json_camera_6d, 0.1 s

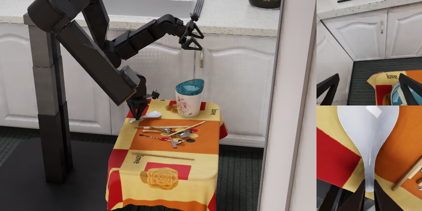R -94 49 2152, -2 92 38, 47 35 -81, 13. L 187 -280 2186, 86 47 20, -14 60 -79, 99. Base. Camera 1052, 0 -89 -46
{"right": {"position": [-0.094, 0.049, 2.152], "rotation": [0.883, -0.163, 0.440, 0.469, 0.348, -0.812], "gripper": 0.013}, "left": {"position": [0.187, -0.280, 2.186], "rotation": [0.491, -0.647, -0.584, -0.141, 0.602, -0.786], "gripper": 0.099}, "base": [0.000, 0.000, 0.000]}

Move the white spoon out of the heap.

{"right": {"position": [-0.096, 0.051, 2.154], "rotation": [0.887, -0.158, 0.435, 0.462, 0.362, -0.810], "gripper": 0.000}, "left": {"position": [0.187, -0.280, 2.186], "rotation": [0.490, -0.648, -0.583, -0.141, 0.602, -0.786], "gripper": 0.099}, "base": [0.000, 0.000, 0.000]}
